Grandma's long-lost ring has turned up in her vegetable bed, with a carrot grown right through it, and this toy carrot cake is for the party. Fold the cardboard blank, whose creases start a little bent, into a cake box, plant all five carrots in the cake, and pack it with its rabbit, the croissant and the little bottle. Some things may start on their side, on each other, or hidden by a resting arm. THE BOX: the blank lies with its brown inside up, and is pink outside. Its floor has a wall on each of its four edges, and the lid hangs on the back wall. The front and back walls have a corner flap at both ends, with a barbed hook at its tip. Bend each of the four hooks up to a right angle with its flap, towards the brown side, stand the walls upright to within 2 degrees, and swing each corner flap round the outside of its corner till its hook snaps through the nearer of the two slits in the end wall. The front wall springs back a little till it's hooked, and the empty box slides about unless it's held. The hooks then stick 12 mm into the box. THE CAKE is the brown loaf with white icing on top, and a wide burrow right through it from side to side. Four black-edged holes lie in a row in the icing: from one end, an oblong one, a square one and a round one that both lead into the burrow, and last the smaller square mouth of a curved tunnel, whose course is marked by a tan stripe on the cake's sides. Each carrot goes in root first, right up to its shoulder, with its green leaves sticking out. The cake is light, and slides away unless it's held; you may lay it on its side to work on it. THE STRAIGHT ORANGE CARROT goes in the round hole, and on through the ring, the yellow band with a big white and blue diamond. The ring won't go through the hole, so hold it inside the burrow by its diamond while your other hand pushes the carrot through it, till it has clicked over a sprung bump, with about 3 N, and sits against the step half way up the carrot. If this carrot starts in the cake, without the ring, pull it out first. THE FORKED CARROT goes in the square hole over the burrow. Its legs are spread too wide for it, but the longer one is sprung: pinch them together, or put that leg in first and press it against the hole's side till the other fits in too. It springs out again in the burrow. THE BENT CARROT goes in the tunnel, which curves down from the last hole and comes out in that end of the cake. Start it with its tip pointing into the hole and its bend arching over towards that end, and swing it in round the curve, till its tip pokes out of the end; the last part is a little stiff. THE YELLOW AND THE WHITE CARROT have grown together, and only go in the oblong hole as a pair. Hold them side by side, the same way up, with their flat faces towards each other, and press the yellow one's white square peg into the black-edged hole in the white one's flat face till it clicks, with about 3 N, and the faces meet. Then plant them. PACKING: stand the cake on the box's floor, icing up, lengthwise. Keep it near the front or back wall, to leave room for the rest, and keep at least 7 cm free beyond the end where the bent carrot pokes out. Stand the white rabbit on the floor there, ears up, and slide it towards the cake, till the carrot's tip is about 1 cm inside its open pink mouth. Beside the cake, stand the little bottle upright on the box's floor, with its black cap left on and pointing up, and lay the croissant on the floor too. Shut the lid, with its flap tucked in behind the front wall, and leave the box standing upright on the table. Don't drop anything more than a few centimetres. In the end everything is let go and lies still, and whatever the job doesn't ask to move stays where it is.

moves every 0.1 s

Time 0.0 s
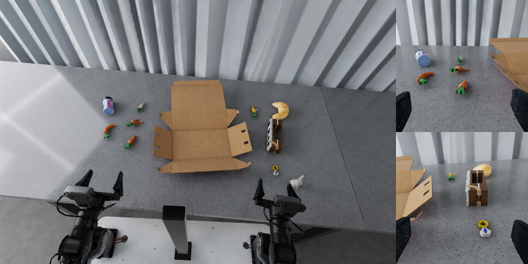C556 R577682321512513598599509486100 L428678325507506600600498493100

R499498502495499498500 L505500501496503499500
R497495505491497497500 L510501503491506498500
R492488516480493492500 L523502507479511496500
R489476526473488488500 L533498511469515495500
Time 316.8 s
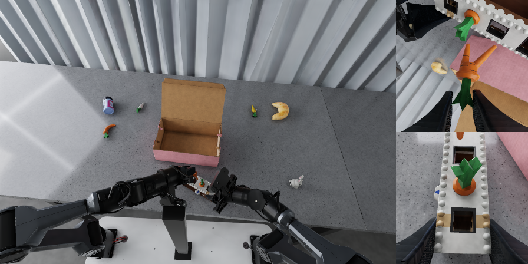C556 R520697319441573534549499587046 L501669327565555552424554537020

R502503497 L510511503502504502490
R502503497 L510511503502503502490
R502503497 L510511503502503502490
R502503498 L510511503502503502490
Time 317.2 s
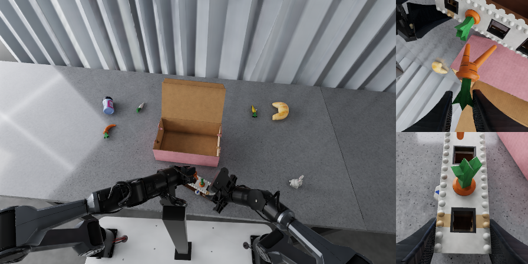C556 R520697319441573534549499587046 L501669327565555553424554537020

R502504497 L510511503502503502490
R502503497 L510511503502503502490
R502503498 L509511503502503502490
R501503498 L509512503502504503490
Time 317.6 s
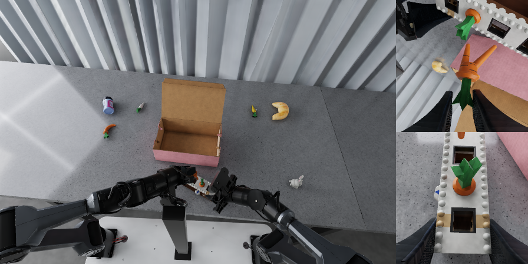C556 R520697319441573534549499587046 L501669327565555553424554537020

R502503497 L510512503502504503490
R502503497 L510511503502504502490
R501503498 L509511503501503502490
R501503498 L509511504501503502490
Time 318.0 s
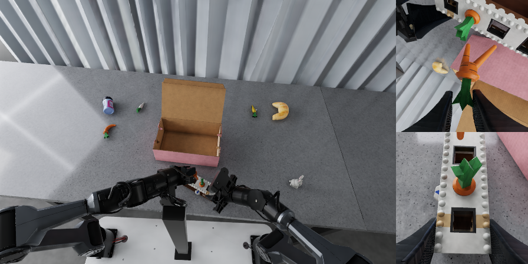C556 R520697319441573534549499587046 L501669327565555552424553538020

R502503498 L509511504501503502490
R502503498 L509511504502503502490
R501503498 L510511504502503502490
R502503497 L509510504502503502490
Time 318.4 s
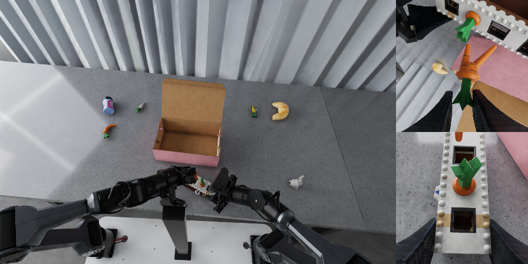C556 R520697319441573534549499587046 L501669327565555552424554538020

R502503497 L509510504502503502490
R501503498 L509511504502503502490
R501503498 L509511505502503502490
R502503498 L509510505502503502490
R502503498 L509510504502503502490
R502503497 L509511504502503502490
R501503497 L509511504502503502490
R501503498 L509510504502503502490
R502503498 L509511504502503502490
R502503498 L509511504502503502490
R502503497 L509510504502503502490
R502503498 L509510504502503502490
R502503498 L509510504502503502490
R502503498 L509510505502503502490
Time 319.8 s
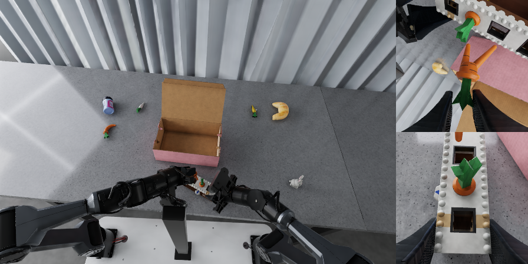C556 R520697319441573534550499587046 L502670327565555552424553538020

R502503498 L511513506502504503490
R502503498 L512513506503504503490
R501503498 L512513506503504503490
R501503498 L512513506503504502490
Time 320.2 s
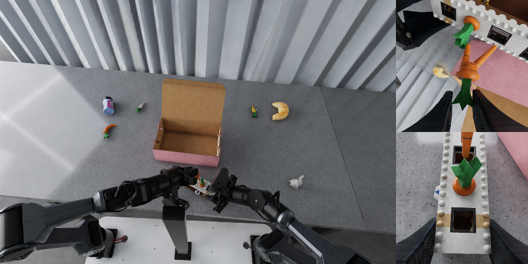C556 R520697319441573534550499587046 L504673328565556551424551541020

R501503498 L510510505502503501490
R501503498 L508508504502502501490
R501503498 L505506503
R501503498 L504505502
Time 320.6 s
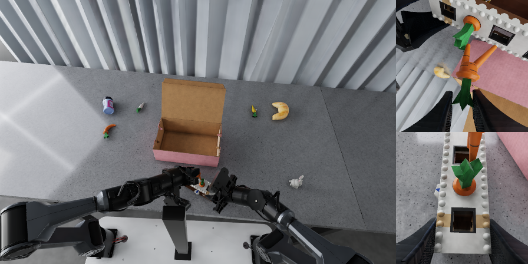C556 R520697319441573534550499587046 L505673328565556551424550542020

R501503498 L500502500500501500490
R501502498 L497498499499500499490
R501503498 L497498499
R501503498 L498499500
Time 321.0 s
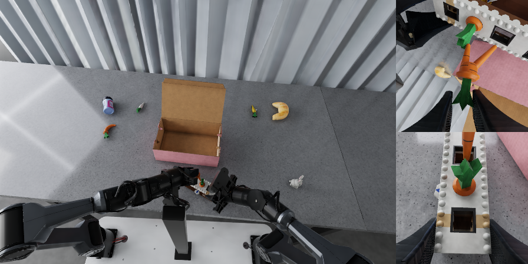C556 R520697319441573534550499587046 L504672327566556551425552541020

R501503498 L499501501
R501502498 L500502502
R501502498 L501502503
R501503498 L501503503
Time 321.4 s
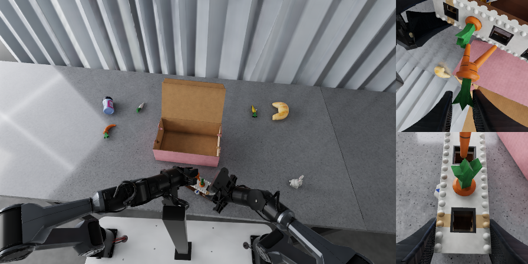C556 R520697319441573534550499587046 L504672327566556551425552541020

R501502498 L501502503
R501503498 L501502503
R501502498 L501502503
R501503498 L502503503
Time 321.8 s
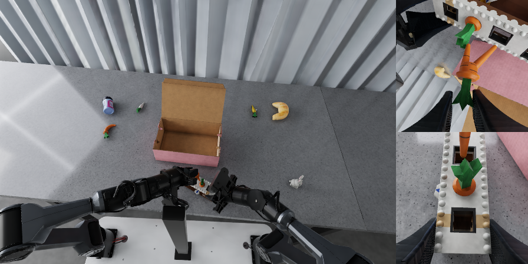C556 R520697319441573534550499587046 L504672327566556551425552541020

R501503498 L502502503
R501502498 L502502503
R501502498 L502502503
R501502498 L502502503
R501503498 L502502503
R501503498 L502502503
R501502498 L502502503
R501503498 L502502502
R501503498 L502502501
R501503498 L502502501
R501502498 L502502501
R501502498 L502502501
R501503498 L502502501
R501502498 L502502501
R501503498 L502502501
R501503498 L502502501
R501502498 L502502501
R501502498 L503505501
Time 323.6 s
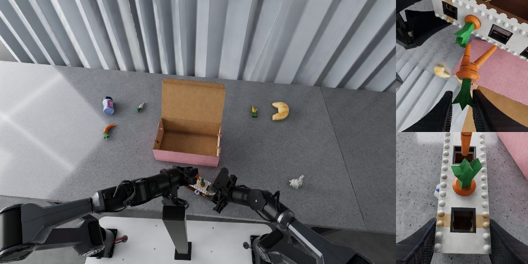C556 R520697319441573534550499587046 L504671328566555551425552541020

R501503498 L503507501499501499490
R501503498 L503512501
R501502498 L503516501
R501502498 L502516501
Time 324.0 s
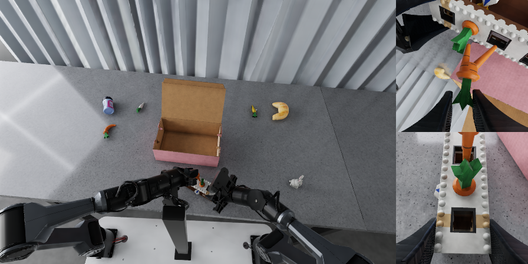C556 R520697319441573534550499587046 L504675328567555550425552541020

R501502498 L501515501
R501503498 L501510501
R501503498 L501507501
R501502498 L501505501
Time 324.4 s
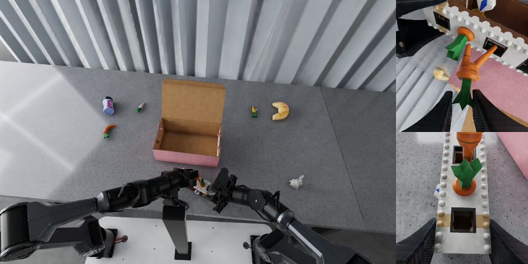C556 R520697319441573534550499587046 L504677328567555550426553541020

R501502498 L501504501
R501503498 L500504500
R501503498 L499504501500500502490
R501502498 L497504502501500505490
R501502498 L494504503502500507490
